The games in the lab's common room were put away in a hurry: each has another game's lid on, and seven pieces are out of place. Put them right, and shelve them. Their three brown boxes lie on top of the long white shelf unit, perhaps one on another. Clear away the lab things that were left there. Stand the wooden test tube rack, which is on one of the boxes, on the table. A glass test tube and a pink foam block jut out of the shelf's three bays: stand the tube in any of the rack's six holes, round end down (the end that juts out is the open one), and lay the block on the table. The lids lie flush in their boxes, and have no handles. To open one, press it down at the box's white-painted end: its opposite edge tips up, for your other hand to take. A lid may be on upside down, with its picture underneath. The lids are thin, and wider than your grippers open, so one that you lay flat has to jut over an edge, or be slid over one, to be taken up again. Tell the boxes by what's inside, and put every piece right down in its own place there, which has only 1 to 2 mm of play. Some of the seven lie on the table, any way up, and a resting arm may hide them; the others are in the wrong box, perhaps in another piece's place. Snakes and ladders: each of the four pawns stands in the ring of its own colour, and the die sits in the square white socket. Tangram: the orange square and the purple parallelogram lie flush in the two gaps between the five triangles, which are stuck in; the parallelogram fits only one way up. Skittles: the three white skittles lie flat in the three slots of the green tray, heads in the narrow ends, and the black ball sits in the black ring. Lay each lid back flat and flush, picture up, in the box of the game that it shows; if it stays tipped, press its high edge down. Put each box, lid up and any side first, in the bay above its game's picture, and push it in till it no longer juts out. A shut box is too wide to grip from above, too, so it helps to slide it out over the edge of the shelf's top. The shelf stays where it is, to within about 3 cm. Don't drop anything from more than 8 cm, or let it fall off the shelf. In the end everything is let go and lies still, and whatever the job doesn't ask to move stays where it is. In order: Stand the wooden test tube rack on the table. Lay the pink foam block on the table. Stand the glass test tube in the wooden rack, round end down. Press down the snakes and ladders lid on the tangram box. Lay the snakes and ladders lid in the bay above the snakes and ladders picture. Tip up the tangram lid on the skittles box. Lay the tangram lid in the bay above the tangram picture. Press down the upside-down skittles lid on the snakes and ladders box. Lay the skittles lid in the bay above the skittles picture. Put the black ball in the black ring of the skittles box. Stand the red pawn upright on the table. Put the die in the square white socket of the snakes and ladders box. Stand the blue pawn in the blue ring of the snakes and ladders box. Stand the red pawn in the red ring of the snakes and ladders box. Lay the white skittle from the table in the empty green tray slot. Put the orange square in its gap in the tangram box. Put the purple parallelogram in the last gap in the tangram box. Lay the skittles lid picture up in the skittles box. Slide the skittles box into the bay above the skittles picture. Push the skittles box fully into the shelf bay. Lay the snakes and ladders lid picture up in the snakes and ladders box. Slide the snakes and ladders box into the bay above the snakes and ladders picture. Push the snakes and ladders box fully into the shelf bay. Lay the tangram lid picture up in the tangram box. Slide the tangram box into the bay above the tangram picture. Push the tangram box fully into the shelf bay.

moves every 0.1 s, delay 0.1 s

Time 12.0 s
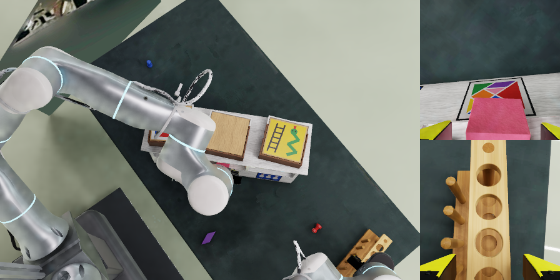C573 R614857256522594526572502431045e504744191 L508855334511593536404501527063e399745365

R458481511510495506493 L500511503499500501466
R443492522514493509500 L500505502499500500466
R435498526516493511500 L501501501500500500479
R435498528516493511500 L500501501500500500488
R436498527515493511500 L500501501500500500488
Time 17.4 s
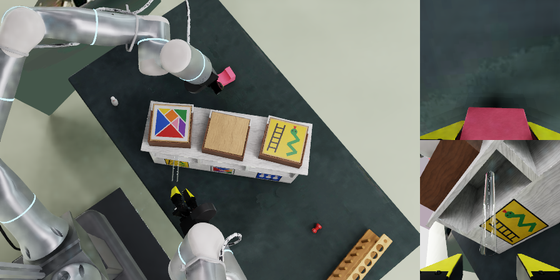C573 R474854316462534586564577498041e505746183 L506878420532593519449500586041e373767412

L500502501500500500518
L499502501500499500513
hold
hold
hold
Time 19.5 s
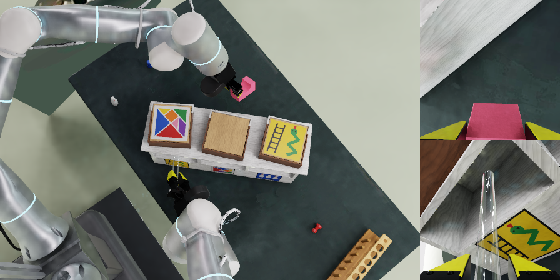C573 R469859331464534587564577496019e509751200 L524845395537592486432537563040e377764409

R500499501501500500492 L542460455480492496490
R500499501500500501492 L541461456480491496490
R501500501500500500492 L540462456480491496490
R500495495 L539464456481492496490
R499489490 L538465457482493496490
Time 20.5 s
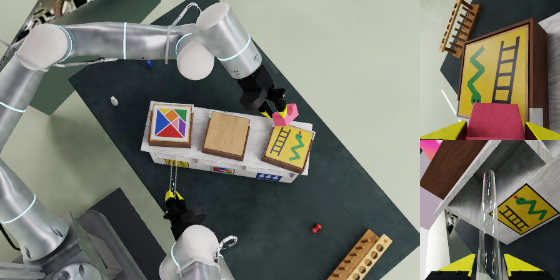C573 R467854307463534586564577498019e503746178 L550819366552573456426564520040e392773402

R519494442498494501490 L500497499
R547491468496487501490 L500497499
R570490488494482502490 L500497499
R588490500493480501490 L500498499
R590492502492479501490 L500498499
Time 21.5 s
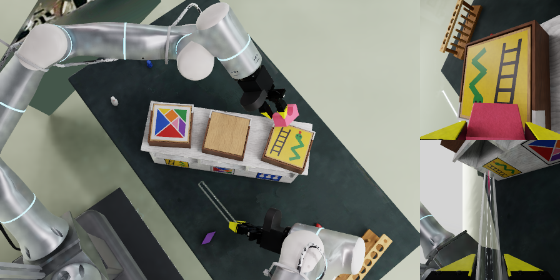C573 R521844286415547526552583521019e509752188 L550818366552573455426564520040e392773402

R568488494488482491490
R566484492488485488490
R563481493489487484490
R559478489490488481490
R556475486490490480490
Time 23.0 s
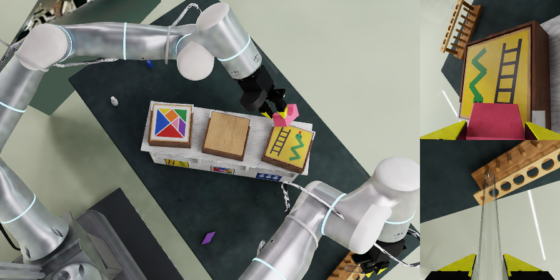C573 R608808249511587451596503527019e501743211 L550818366552573455426564520040e392773402

R510519487497499496490
R504521495
R502513499
R500507499
R500503499
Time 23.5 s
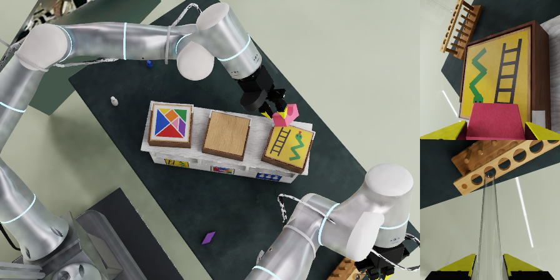C573 R611814247515585449596500528019e501742207 L550818366552573455426564520040e392773402

R500502499
R500502498
R500502498
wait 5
R499506501 L502494508
R499513501 L503489515
R498520500 L495498526506503500490
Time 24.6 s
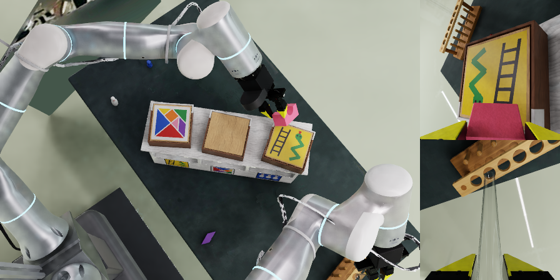C573 R611816247515585450596499528019e502743207 L551817368551573455426564520040e392772402

R498523500 L486511532511506501490
R499527499 L475527539517508502490
R499530499 L468537545521509502490
R498531498 L463544545522509503490
R498530498 L462545545522510503490
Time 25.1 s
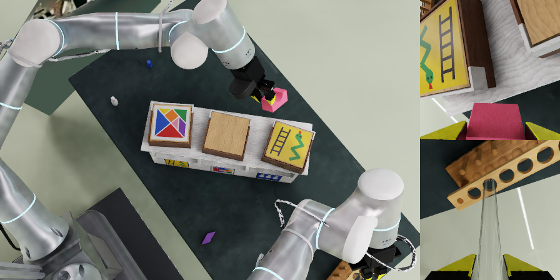C573 R610829247515585450596499527019e503744207 L540829385544585472431552551040e386768405

R499520499 L462544544522510503490
R500512500 L462544545522509504490
R501504501499500500523 L461544544522510504490
R501501501499500500523 L462544543522510503490
R501499501500500499516 L461545543521510503490
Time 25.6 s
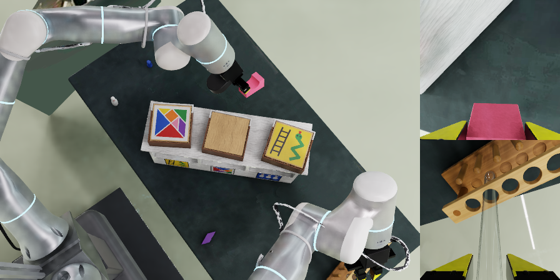C573 R610835247514585449596500527038e504746208 L523850405539592501443523579040e377764408

L460547543521510504490
L469543533516507504490
L478539522510504503490
L490533510504502502490
L494533503
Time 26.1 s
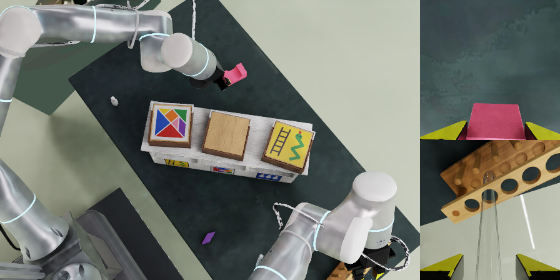C573 R610835247515585449596500527040e504746208 L512868419537591519453501588040e374764410

L498524500
L499516501
L500508502500500500520e500508504
L500504502501500500520e499506504
L499504501500500500517
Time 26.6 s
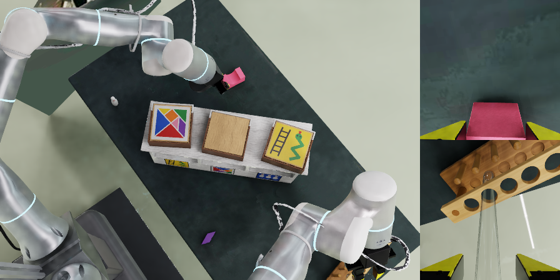C573 R610835247515585449596500527040e504746208 L512873419536591519453500588056e375767411

L499503501
L498503501
L499502501
hold
hold
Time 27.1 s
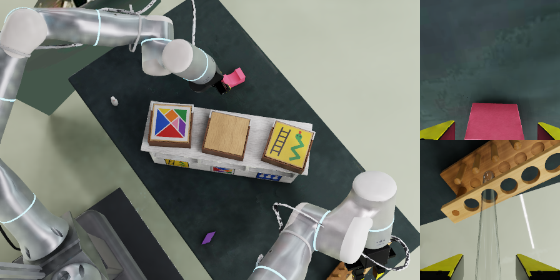C573 R610835247515585449596500527040e504746208 L512873419536591519453501588058e374767412

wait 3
R500489500 L496490498
R501477500 L492480496
R501466504502501500500 L495466490498499500500
R500462507503503500500 L500457485495498499500
R489471520511515503500 L518455472488495496500
R479483534519526506500 L532458463482493495500
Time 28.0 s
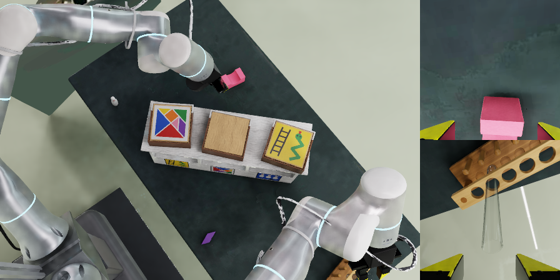C573 R606823249506588453598503517040e503744209 L511861412536593512449509586058e372763411

R478487542522528506500 L539462458479493496460
R477490541522529506500 L540465456479492496460
R474493536522529507500 L539467457479492496460
R473494533522529507500 L538468456479493496475
R471493532523529508500 L538468456479493496490
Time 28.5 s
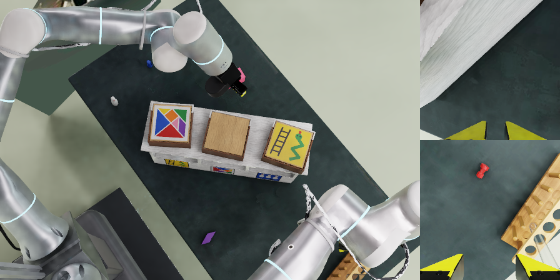C573 R590820272478598500590520462040e502744206 L531840390544588480439545565000e380768409

R468493531523528508500 L537469455478493497500
R465495528521525508500 L537469455478493497500
R459497526519522509500 L538469455479493496500
R470496521515517507500 L536471456480493496500
R483495517511513505500 L534473456480494497500
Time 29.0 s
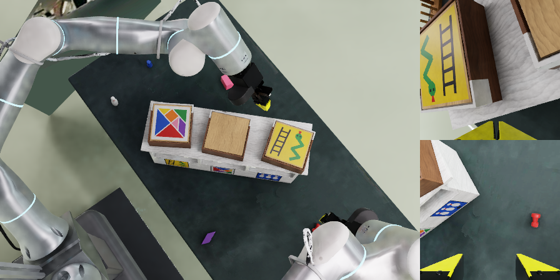C573 R578818286476589540566545440040e500739189 L547825372552575459435566537000e388775407

R493496510505507502500 L524481467486496498500
R495499502 L516487478491498498500
R497499501 L507493489496499499500
L503497496
hold
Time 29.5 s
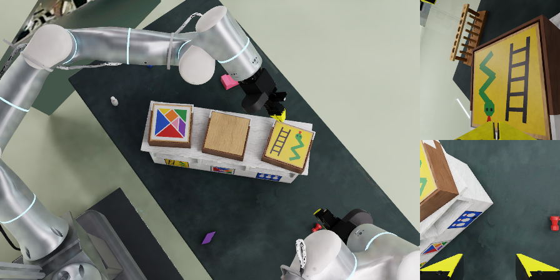C573 R576817288477586545561549438040e498738184 L554819363556567451435572524000e394780404

hold
L500499498
L500499498
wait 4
R499500503501500500500e500500500
R495499509503500501500e499499501
R489498517506500503500e498498503
R485498525509500503500e497497504
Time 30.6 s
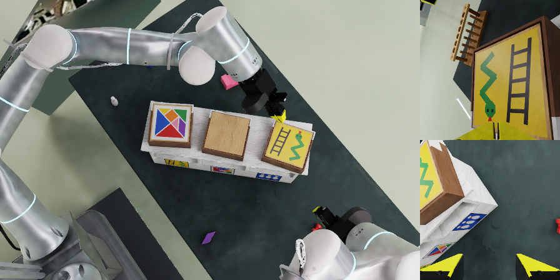C573 R573816294476582551560555441040e497737184 L554819363556567451435572524000e394779404

R482498531511501504500e496495506
R477497535513502505500e495494507
R476496537514504505500e493493508
R475495538514505506500e492492508
R476494537514507506500e492492509
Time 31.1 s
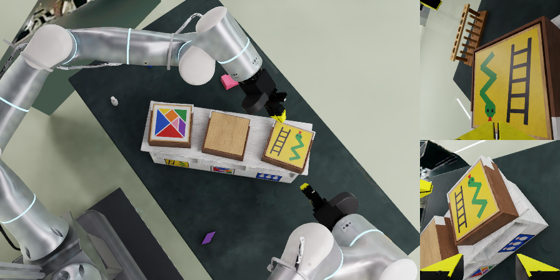C573 R564812311473565571552572453040e495735187 L554819363556567451435572524000e394779404

R478494535515509507500e491491509
R479495531514511507500e490491509
R484498526512513507500e489491510
R486499522511514508500e489490510
R489503516510516508500e488491509
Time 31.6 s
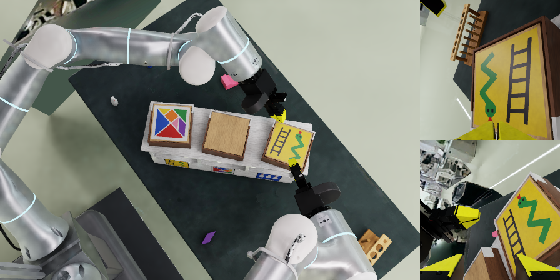C573 R556807327485540591532588466040e490731190 L554819363556567451435572524000e394779404

R492507509508517507500e488490508
R492511503505517508500e488491508
R494513498503517508500e488491507
R494516494502517507500e488491507
R493518490501517507500e488492506
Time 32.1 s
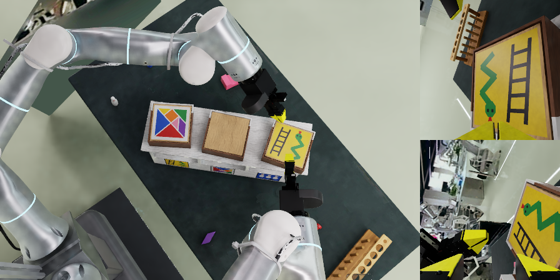C573 R554812328515529595507595470040e485726193 L554819363556567451435572524000e394779404

R492519488499515507500e489493505
R492518487498513507500e490494504
R493516488498511506500e492495504
R493515489498509504500e493496504
R495511491498507503500e495497503
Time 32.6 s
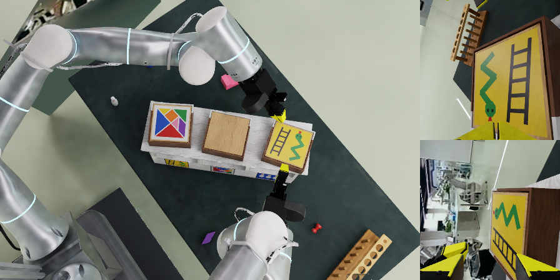C573 R550819323530532590491595469040e481724195 L554819363556567451435572524000e394779404

R497508494499504502500e497498502
R499503498e498499502
R501502498
hold
hold
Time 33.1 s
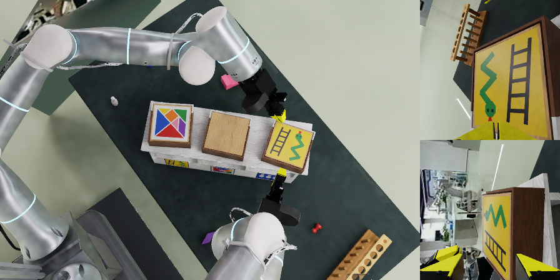C573 R550820322533534588488594468040e480723197 L554819363556567451435572524000e394780403

hold
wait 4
R504505511500500500479 L507507495
R508509522500500500479 L514514490
R508508517499500500488 L519523484500499501500
R505504507 L521528481
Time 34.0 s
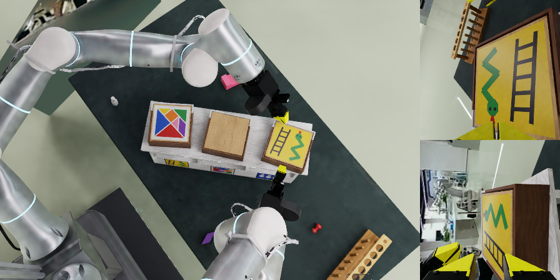C573 R551823327533534588487594469020e480724201 L558822362557567452435572523000e397782402

R502501501 L513528485
L506526490
L502519497
L500514501
L500510502
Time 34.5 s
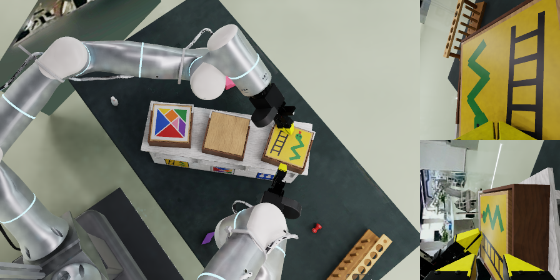C573 R552823327533534588487594468019e480724203 L562831357556567451435572523000e402787399

L499511501
L499511500
L499513500
L499512499
L498511499
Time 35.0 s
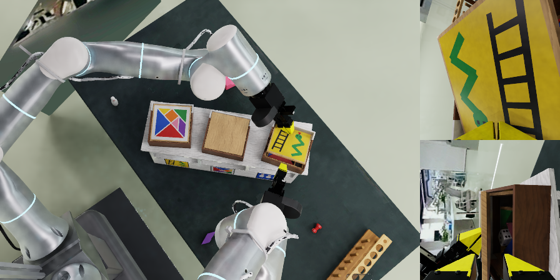C573 R552823327533534588488594468019e480724204 L562832358557566452435573523000e402788399

L498511499
L498511499
L498511499
L498511499
L498511499
L498511499
L498511499
L498511499
L498511499
L498511499
L498511499
R504501509498500500500 L498511499
R507502518497500500500 L498511499
R507505524497499499500 L498511499
R507508523497499500500 L498511499
R506509518 L498511499
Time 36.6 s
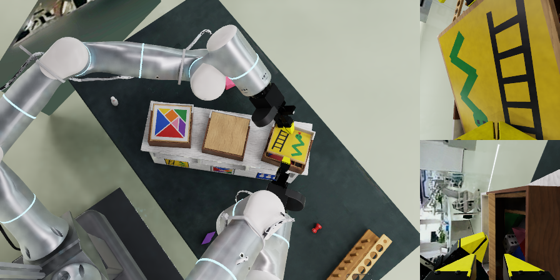C573 R555824334533537587486593465019e478725212 L562832358557566452435573523000e402788399

R503509515 L498511499
R501506509500499500481 L498511499
R500504504500499500481 L498511499
R500502501500500500494 L498511499
L498511498
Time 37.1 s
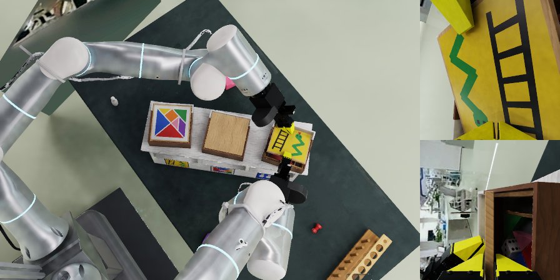C573 R556826337532538587487593465006e478726218 L562832358557566452435573523000e401787399

R500500501500500500495 L497511498
R500500501500500500495 L497511498
L497505499
L497499499
R499495500 L490484504
R499489498 L484469510
R498479496 L478458517500501500500
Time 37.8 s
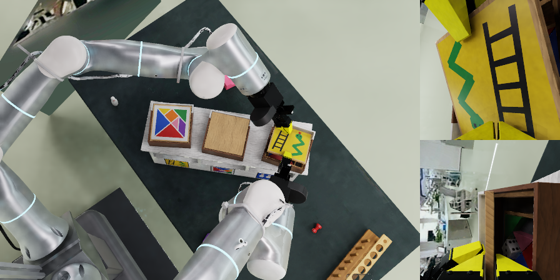C573 R556824337532538587487593464006e477725216 L559828359555567451434571524000e398784401

R497473494 L475453520500501501500
R488472492 L457469520501498507500
R480474490501499499495 L441483520502496513500
R456484486502497500495 L430492520503496516500
R438493481503496500495 L429492522504495516500
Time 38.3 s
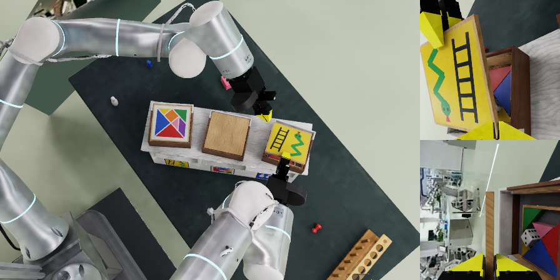C573 R550813333532537587490593465006e473721207 L536818365544576452422559521000e383769407

R428499480503495501495 L429493522504495516500
R427498480504495502495 L430493520503495516500
R429499478504495502495 L430492520503495516500
R432501476503495502495 L431492519503495516500
R435506472503496502495 L431492518503495516500
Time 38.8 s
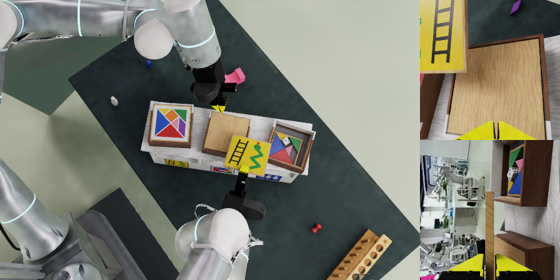C573 R517815322526533591493594467006e474721184 L501818372521588458406530515000e362752408

R436509470504496502495 L432493517503495516500
R443518465503497503495 L434493517502495516500
R446524463503497503495 L437493517502495515500
R448534470502498503495 L455495513502496510500
R449542477502498504495 L470497507502497506500
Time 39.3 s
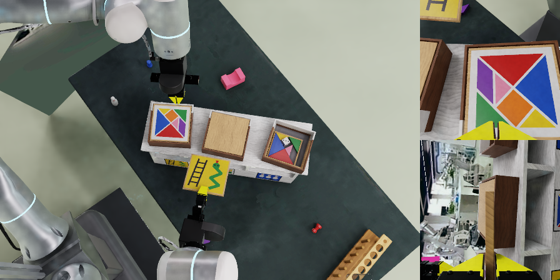C573 R486824309520526594498596473006e480726169 L470816379499592462400502507000e347743406

R452554484500498504495 L484499502501499503500
R452561490499498504495 L494500501
R457562496497498502495
R462561499496498501495
R478544508497498500495e498495569
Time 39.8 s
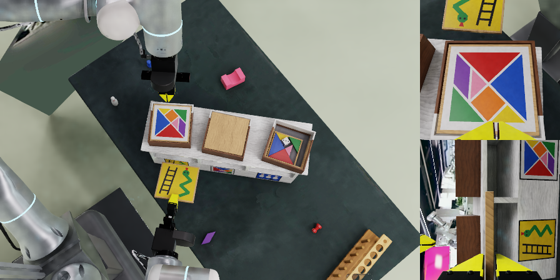C573 R468845310516522596497597478006e480724185 L467816379498593462400501507000e344741405

R489530514497498500495e500501552
R499514525501499500495
R502510529502499499495
R503512535503499499495
R503513541504499499495
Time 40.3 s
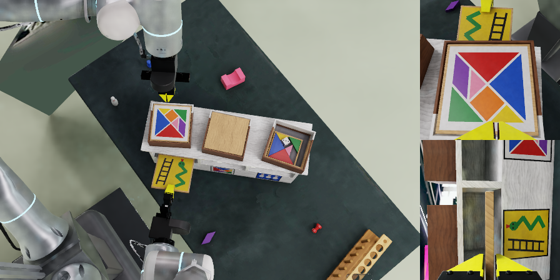C573 R468850322516519597496598482006e479725208 L467816379498593462400500507000e344741405

R502520533505499498495
R500525524506499498495e512524549
R501523515504500499495e515523535
R502514514504500500495
R500506509502500500533
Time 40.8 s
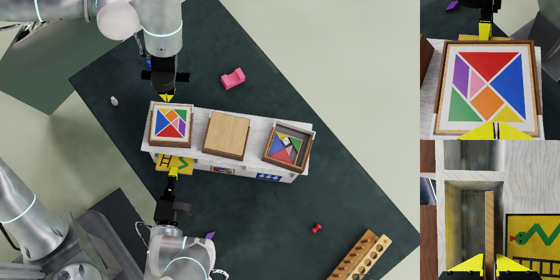C573 R470856336516507598499600493006e480731227 L467816379498593462400500507000e344741405

R500505502500500500533
R499502499500500500524
R499501499500500500505
hold
hold
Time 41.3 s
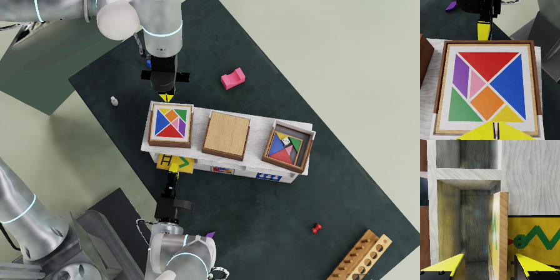C573 R469857336516507599500600493038e482733229 L467817379498593463400501507000e344741406

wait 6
R499502493 L499510497
R498505485 L498520493
R499504474 L496530491
R500501468 L496534491
R501474490495500502500e496479453 L496530494
R501450515490499502500e477466439 L497524497
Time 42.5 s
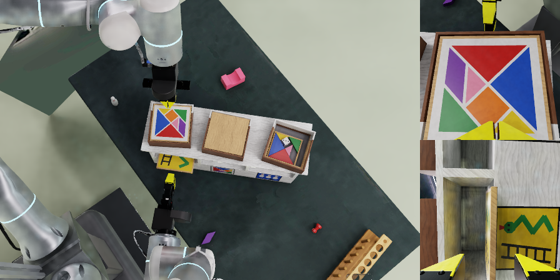C573 R467860325515515598497599485038e481730222 L467827376498593463400501507000e345743406

R499420538494496499500 L499516499
R496414544496494499500 L500510500
R493415546498493497481 L500508500
R490417547500492496481 L500508500
R493445531499495498489 L499509500
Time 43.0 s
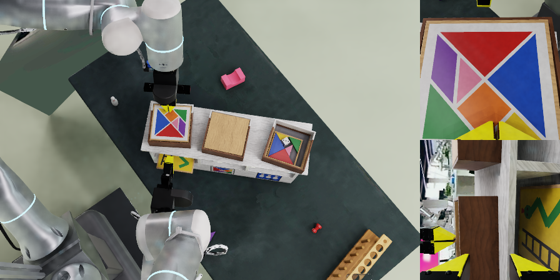C573 R467830340508532595497595469020e471720204 L467832376498593463400501507000e346744407

R498472515497498499500 L499508500
R501492503496500500500 L499505499
R500494504 L500503499
R500497502 L500502500
hold
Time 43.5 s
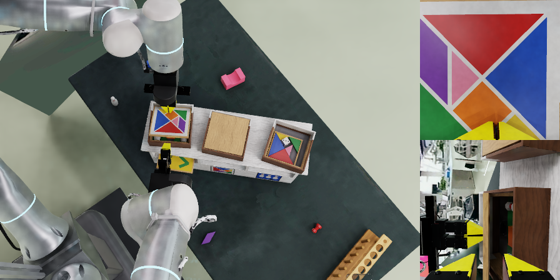C573 R466823343507535594498594465019e468719204 L467834376498593463400500507000e346744408

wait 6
R500501507
R500502514498500500500
R500504519
R498504522498499499500
R499507519
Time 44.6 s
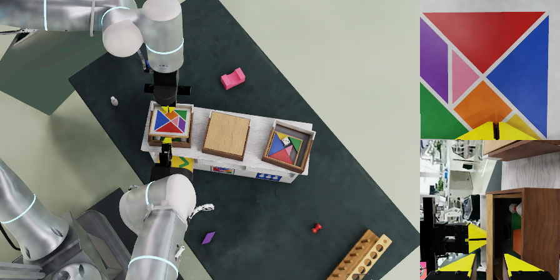C573 R468824349507537593497593463019e467719210 L467834376498593463400501507000e346745408

R499507517
R500507513
R501506510
R499504506500500500482
R499502503500500500482
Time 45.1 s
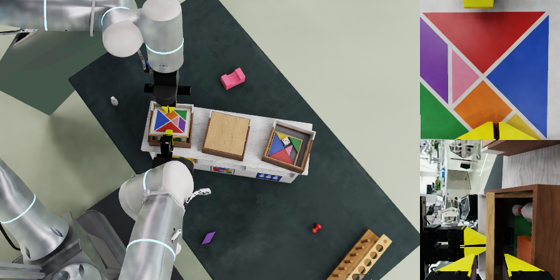C573 R467826355507538592498593463007e466720217 L467834376498593463400501507000e346744408

R500501501500500500494
R500501501500500500496
R500501501500500500496
R500501500500500500496
L500495499
L500489500
R499495500 L501471503
R499489499 L505454507
R497479496 L513445509
